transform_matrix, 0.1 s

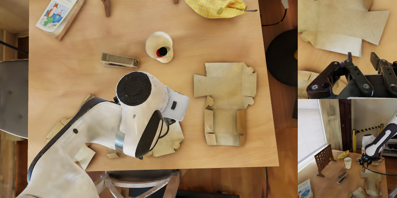R 533 -62 62, -1 -1 -100, 89 46 -1, 44. Camera 459 -200 848, 12 24 -96, 2 -97 -24
matrix: -0.461 0.887 -0.007 0.533 0.887 0.461 -0.007 -0.062 -0.003 -0.009 -1.000 0.062; gripper: 0.044

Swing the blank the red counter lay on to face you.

matrix: -0.431 0.902 -0.002 0.529 0.902 0.431 0.001 -0.060 0.002 -0.001 -1.000 0.047
